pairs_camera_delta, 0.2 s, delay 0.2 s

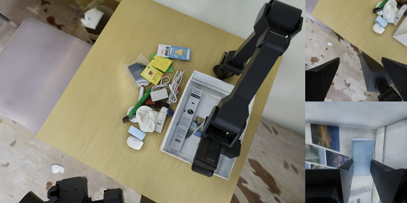R 177 172 670, 6 57 82, -37 78 -51, 26. L -158 242 509, -4 -1 100, 99 -16 4, 86. Camera 774, 0 -23 -97

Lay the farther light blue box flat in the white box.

R: position x=+0 y=+0 z=+0 rotation rx=+0.3 ry=+0.2 rz=-0.1 grip=+15 | L: grip=+1
